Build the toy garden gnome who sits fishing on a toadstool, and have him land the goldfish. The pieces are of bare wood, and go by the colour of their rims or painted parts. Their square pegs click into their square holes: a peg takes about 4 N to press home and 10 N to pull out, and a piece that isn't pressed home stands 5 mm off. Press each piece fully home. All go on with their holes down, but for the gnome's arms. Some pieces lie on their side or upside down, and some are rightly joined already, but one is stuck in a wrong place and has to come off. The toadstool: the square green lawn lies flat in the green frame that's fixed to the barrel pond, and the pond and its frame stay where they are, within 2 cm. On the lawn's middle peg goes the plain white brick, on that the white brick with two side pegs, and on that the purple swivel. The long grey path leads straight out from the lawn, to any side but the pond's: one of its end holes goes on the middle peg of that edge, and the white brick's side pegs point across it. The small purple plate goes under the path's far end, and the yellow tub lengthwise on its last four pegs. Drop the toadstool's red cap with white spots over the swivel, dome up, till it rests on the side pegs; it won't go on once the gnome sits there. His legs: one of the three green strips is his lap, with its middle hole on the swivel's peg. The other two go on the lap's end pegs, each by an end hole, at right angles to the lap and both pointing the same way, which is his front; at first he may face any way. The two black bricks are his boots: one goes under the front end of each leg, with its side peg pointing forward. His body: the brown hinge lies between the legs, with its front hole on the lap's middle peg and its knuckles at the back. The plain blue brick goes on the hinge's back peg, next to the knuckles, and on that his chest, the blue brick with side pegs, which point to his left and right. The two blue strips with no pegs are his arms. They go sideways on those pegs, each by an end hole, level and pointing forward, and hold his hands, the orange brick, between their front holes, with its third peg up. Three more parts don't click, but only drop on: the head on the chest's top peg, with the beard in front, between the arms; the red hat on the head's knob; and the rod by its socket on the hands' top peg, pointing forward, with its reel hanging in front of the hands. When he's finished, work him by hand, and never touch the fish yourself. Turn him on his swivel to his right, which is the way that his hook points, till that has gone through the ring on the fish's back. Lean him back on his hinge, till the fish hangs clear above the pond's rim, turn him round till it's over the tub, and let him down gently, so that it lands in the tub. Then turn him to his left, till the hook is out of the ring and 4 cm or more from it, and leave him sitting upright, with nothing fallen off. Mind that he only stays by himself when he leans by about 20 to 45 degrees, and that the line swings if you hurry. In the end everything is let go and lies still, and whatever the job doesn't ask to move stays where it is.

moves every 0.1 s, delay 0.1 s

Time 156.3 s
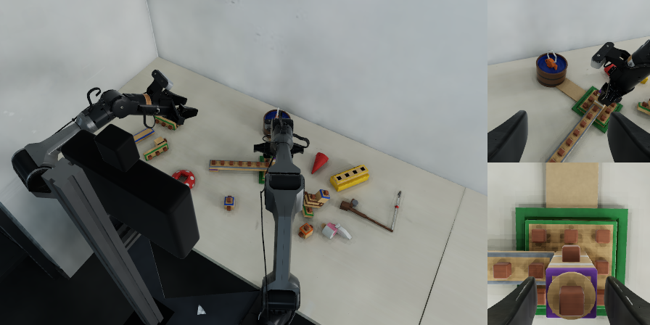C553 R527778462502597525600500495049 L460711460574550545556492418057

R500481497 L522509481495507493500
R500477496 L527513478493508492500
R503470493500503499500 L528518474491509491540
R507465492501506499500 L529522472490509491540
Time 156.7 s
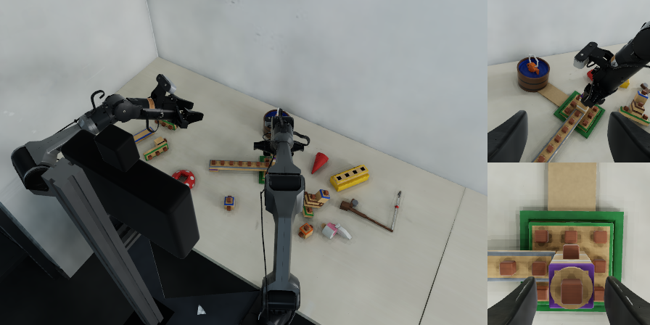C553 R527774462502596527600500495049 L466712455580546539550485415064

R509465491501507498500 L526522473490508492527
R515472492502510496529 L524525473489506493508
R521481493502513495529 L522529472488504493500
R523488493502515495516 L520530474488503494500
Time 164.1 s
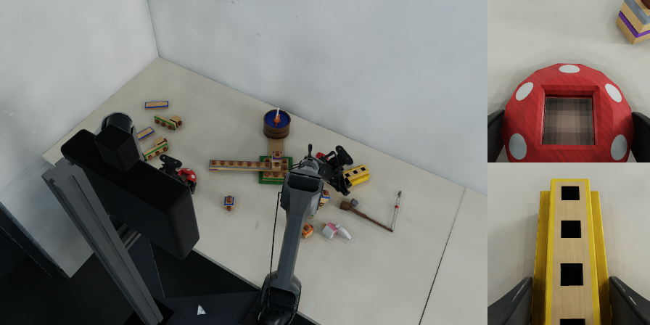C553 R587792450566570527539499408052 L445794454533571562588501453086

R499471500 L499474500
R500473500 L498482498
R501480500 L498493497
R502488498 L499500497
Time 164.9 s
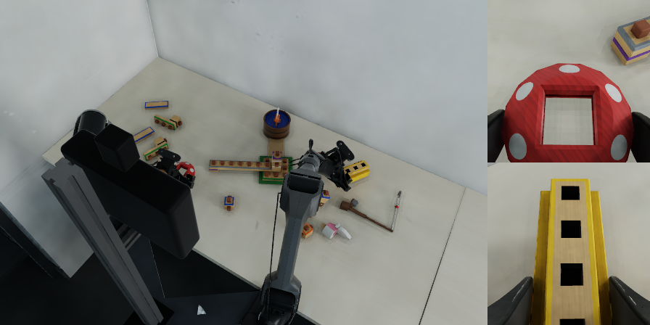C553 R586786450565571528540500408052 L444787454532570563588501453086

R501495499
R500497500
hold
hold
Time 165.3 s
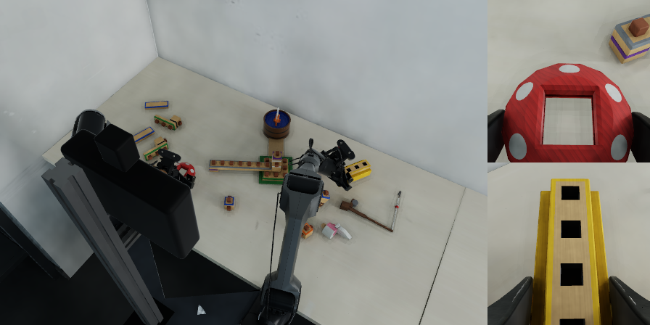C553 R586784450566570528539500408052 L445787454533571563588501453086

hold
R499488499 L504492499499501499490
R499476498 L509484498499502499490
R499465494500499500490 L521483496498505498490
R498460490499498501490 L531486494497508498490
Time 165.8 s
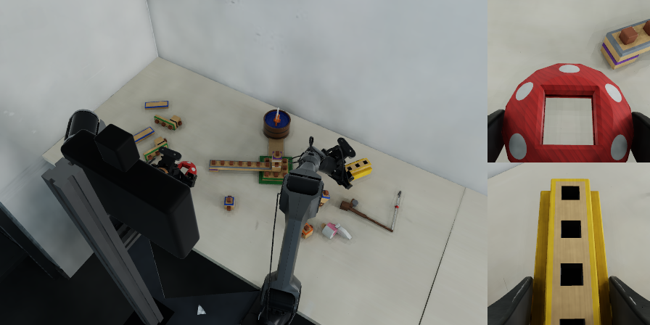C553 R586780449565570528539500408052 L447784453535571562588499452086

R498459486 L537489493496510497490
R499474488 L527493494497508498490
R498476485498498502490 L527493495498508498490
R496475483498497503490 L531493495498509498490
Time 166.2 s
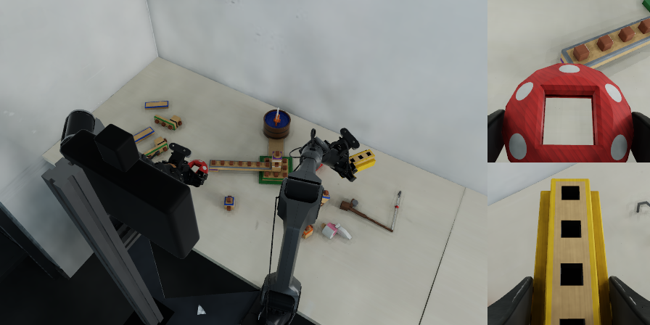C553 R585767447565571529541500409052 L457780452542572556584493446086

R494468479498496503490 L539491494498511497490
R496477484499498502490 L530494494499509498490
R494478483499497502490 L530494494499510498490
R492477481498495503490 L532493495499511498490
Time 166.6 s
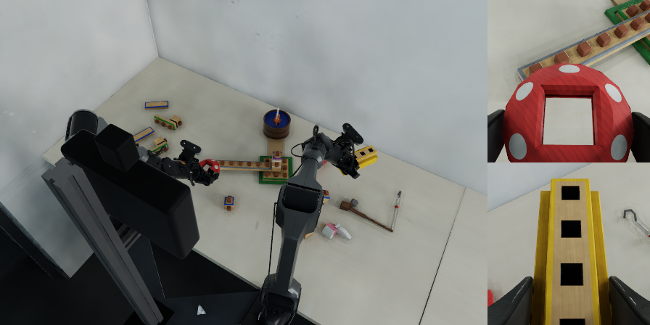C553 R583756442562572531544501410052 L468777450550571550578488439086

R489472478498494503490 L539490495499513498490
R492479484499495502490 L529493495500510499490
R490480483500495502490 L529493495500511499490
R488479481500493503490 L532492496500512499490
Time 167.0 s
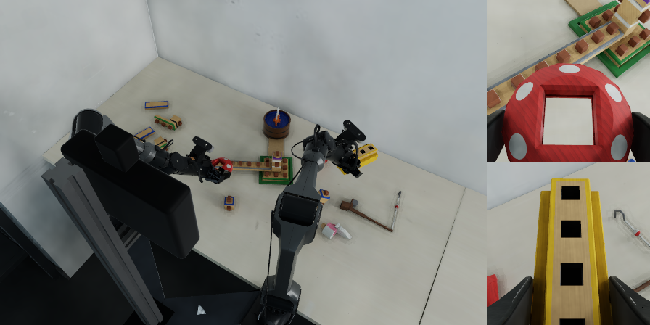C553 R580746436559574533548501412052 L479773449558569543571484431086

R485474478500492504490 L539489496500514498490
R489480484500494503490 L529493496500511499490
R487481484500493502490 L529493496501511499490
R484481482501491502490 L531492497502513499490
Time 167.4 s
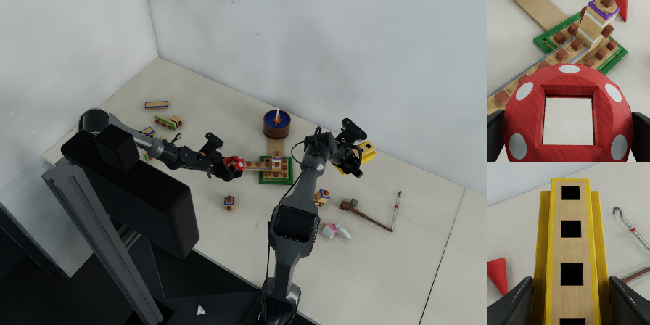C553 R576738429553576538555503416052 L490770448565568536562481424086

R481476479501489502490 L538489498502515499490
R486482485501492502490 L528492498501512499490
R484483485502491501490 L526493499501512500490
R481482483502490501490 L528493500502513501490
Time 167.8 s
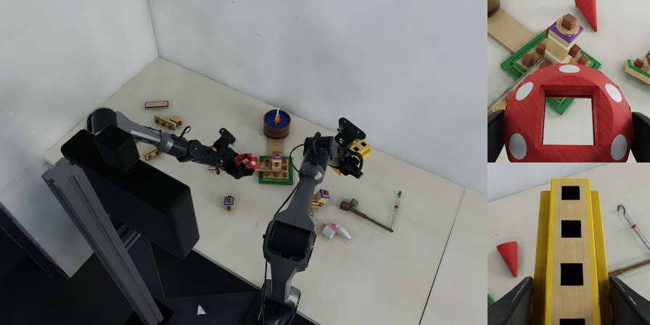C553 R570730423548576544563506422052 L500766448570566527550481416086

R477478479503488501490 L533491501503515500490
R484484486502491501490 L524494500502511500490
R482485486503490500490 L522496502503512501490
R479484484504489500490 L523498504503513502490
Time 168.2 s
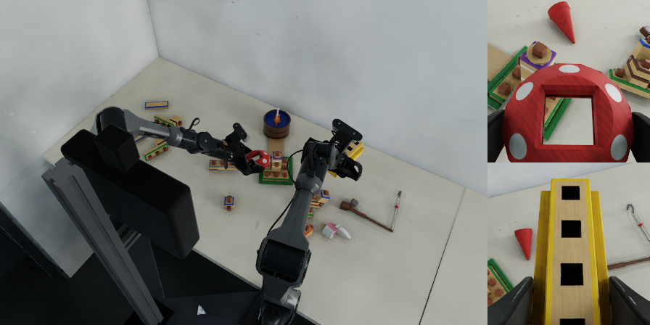C553 R564722417542575551571509430052 L510763449574565519538483409086

R474480480505486499490 L526496506504514502490
R481485487504490499490 L519497503503511501490
R480486487504489499490 L516500505505512503490
R478486485504488498490 L517502508505513504490
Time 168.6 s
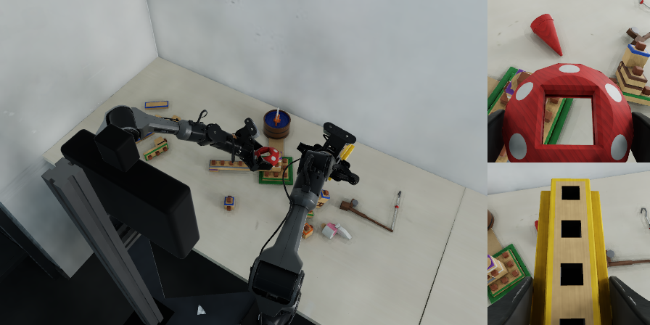C553 R557716410535572560579511440052 L517761451576564512526486405086

R473483482505485497490 L520502511505514504490
R470481481507484496490 L517506515507515506490
R470482482507485496490 L515508517507515507490
R473485484506486497490 L511510517507514507490
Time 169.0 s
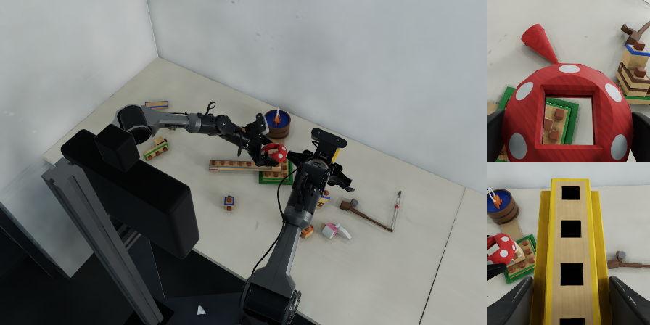C553 R548709403527567569588511455052 L524761455575567504512493401086

R484491492504491498490 L506509510505510505490
R493497498502496499490 L503513509504508505490
R499501503 L503516510504507505490
R501502504 L503517511504507505490
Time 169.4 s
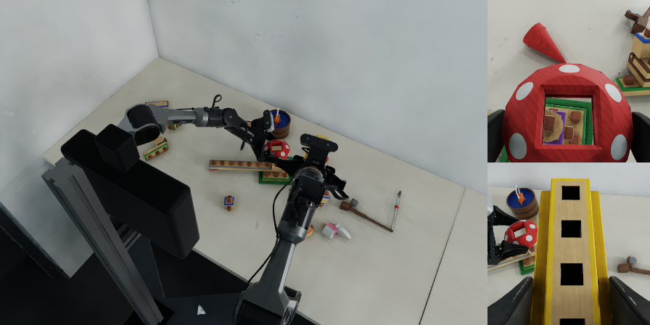C553 R542706399522564574593510464052 L526763460571570500502498400086

R502502504 L502516510503507505490
R501502504 L501513509503505504490
R501501504 L500511505502503503490
R502500504 L500511502
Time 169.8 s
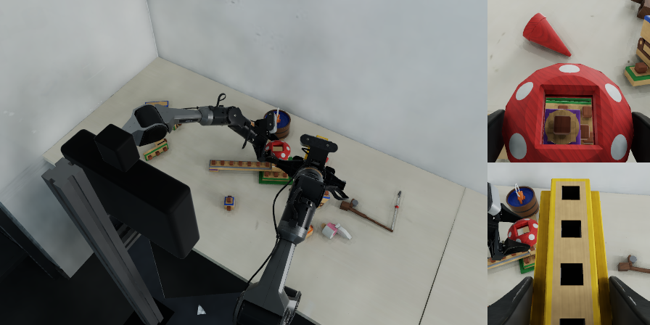C553 R542706399521564574593510464052 L527768463568573498496501400086

R502499503 L500511500
R502500502 L501512500
L501511501
L501509501
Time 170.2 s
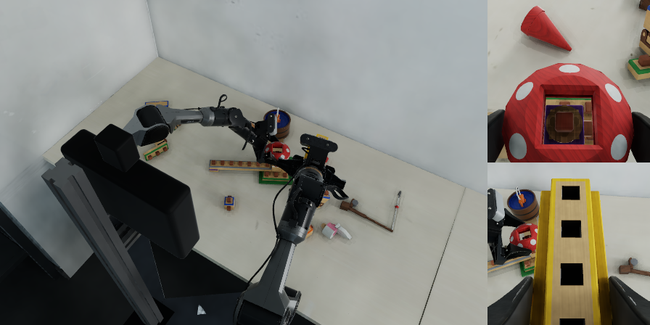C553 R542706400521563574593511464052 L527770463567574497493503400086

L500506501
L500505501
L500504501
L500505501
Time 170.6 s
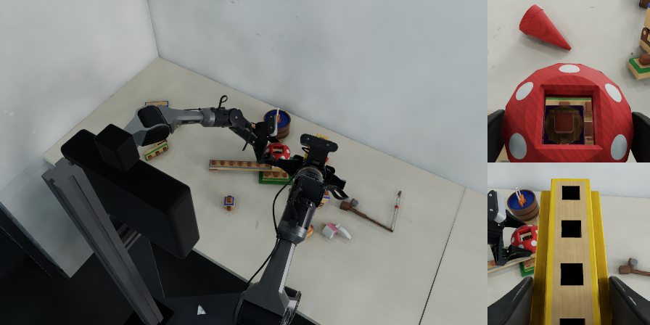C553 R542706400522563575593511464052 L527771463567574497493503400086

L500505501
L499504500
L499503500
hold
hold
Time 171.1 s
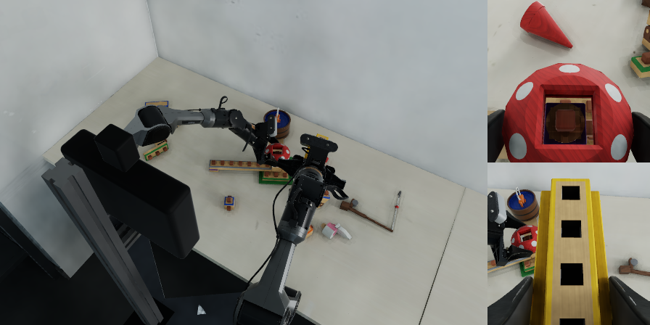C553 R542706400522563575593511464052 L527772463567574498494502400086

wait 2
L500503500
L499505501
L499505501
L499505500
L500504501
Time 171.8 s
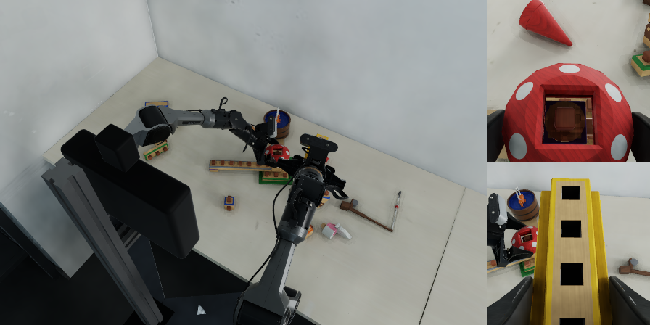C553 R542706400522563574593511464052 L527773463567574498494502400086

L500504501
L500504501
L500505501
L499506500
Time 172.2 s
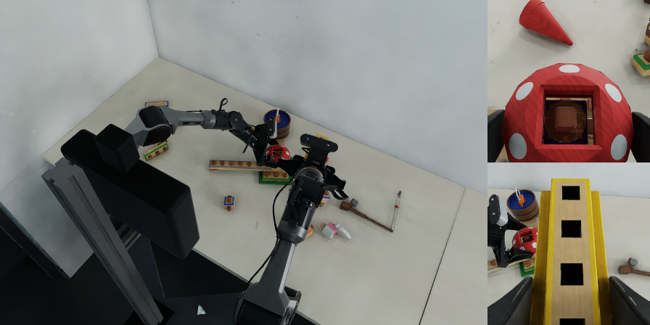C553 R542706400522563574593511464052 L527774463567574498494502400086

L499506500
L499505500
L499504500
L499504500
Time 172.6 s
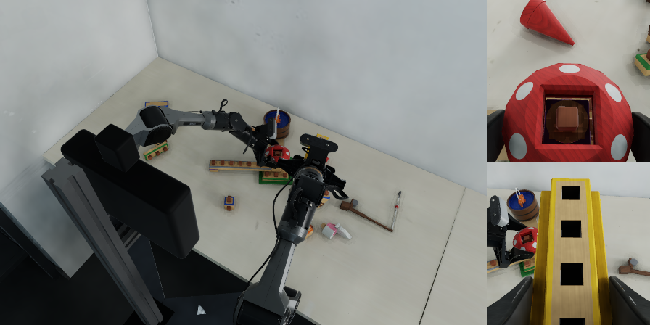C553 R542706400522563574593511464052 L527775464568573498495503400086

L499503499
L499501499
hold
hold
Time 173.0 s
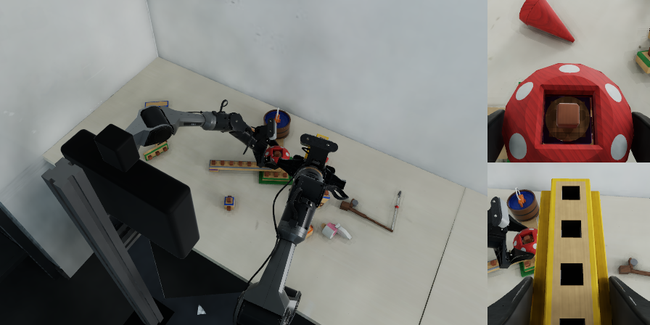C553 R542706400522563574593511464052 L527776464567574498495502400086

L500503500
L501507500
L501510500
L501512500
L501509500
